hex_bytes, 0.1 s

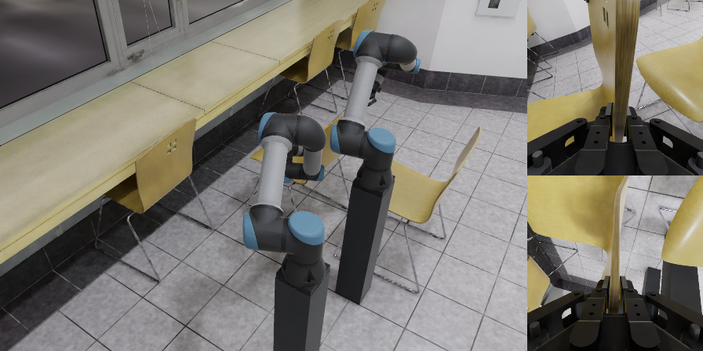R 505 1216 2118, -50 73 -48, 83 25 -50, 11. L 251 1294 1845, 63 47 62, 59 23 -77, 10. Camera 1249, 0 62 78, 100 0 0

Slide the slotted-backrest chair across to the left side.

8008008007FE7FA80466D80080080080080080067F
